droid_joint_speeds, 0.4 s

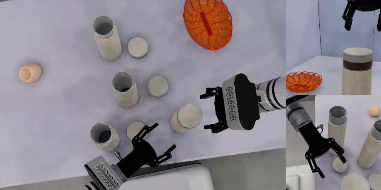R joints 21 69 -80 -120 -77 -96 146, 229 -162 275, 5 51 -86, 100 -9 0, 63. L joints 43 -123 122 107 96 55 -76, 196 -55 168, 45 -85 -26, -89 -46 -3, 63. Camera 150 3 1214, 15 -3 -99, -20 -98 0

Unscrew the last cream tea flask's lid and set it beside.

[-0.02, 0.17, -0.21, -0.07, -0.25, 0.11, 0.01, 0.00, -0.17, -0.18, 0.23, -0.10, 0.29, -0.28, -0.22, 0.00]
